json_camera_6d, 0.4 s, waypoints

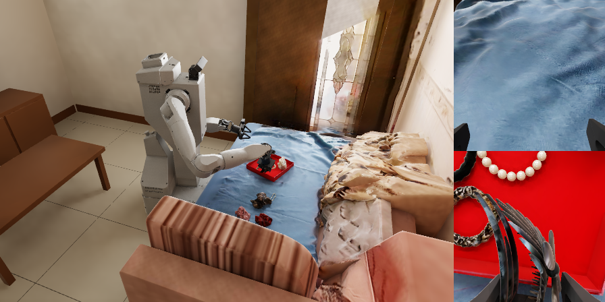R 267 124 2008, 16 63 76, 85 30 -43, 45. L 178 -130 2365, 93 35 8, -15 58 -80, 89. Base. Camera 1302, 0 -83 -56
{"right": {"position": [0.267, 0.124, 2.008], "rotation": [0.497, -0.718, 0.487, 0.853, 0.300, -0.427], "gripper": 0.045}, "left": {"position": [0.178, -0.130, 2.365], "rotation": [0.329, -0.736, -0.592, -0.148, 0.579, -0.802], "gripper": 0.089}, "base": [0.000, 0.000, 0.000]}

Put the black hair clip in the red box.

{"right": {"position": [0.274, 0.109, 2.038], "rotation": [0.552, -0.710, 0.437, 0.814, 0.343, -0.470], "gripper": 0.031}, "left": {"position": [0.178, -0.130, 2.365], "rotation": [0.329, -0.736, -0.592, -0.148, 0.579, -0.802], "gripper": 0.089}, "base": [0.000, 0.000, 0.000]}
